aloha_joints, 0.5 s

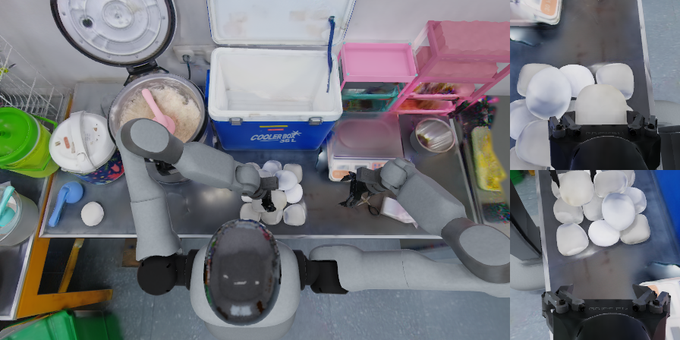R joints -71 -37 4 118 53 -1 -46, 294 -357 184, 7 33 -94, 98 -18 1, 92. L joints 135 77 -80 -118 -106 26 -6, 278 -110 115, 0 -41 -91, -100 -2 1, 76. Camera -12 -14 1308, 33 -1 -94, 1 -100 1
[2.348, 1.352, -1.393, -2.063, -1.854, 0.457, -0.112, 0.75, -1.235, -0.648, 0.078, 2.058, 0.917, -0.022, -0.804, 0.91]

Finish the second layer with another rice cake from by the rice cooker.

[2.398, 1.456, -1.428, -1.955, -1.868, 0.458, -0.111, 0.69, -1.235, -0.648, 0.078, 2.058, 0.917, -0.022, -0.804, 0.90]
